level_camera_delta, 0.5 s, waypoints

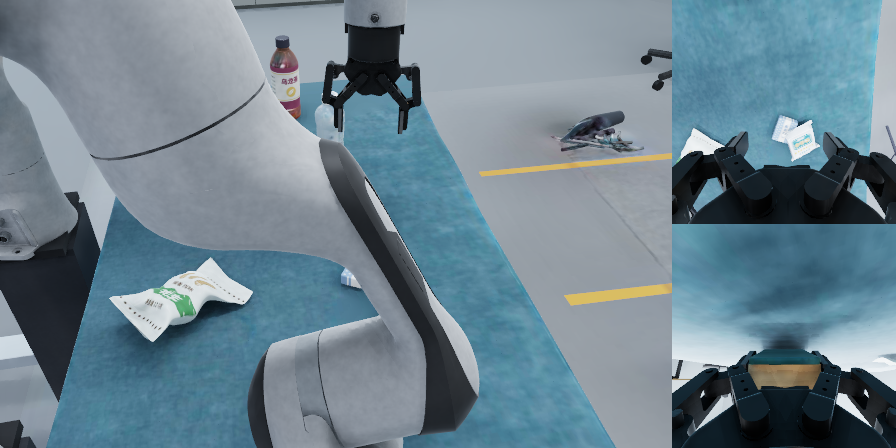R 44 610 442, 13 55 82, -99 -1 17, 62. L 53 432 784, -1 99 -17, 100 0 -7, 85. Camera 642, 0 62 78, 100 0 0

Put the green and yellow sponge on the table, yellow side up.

R499511493495499500501 L500500500500500500501
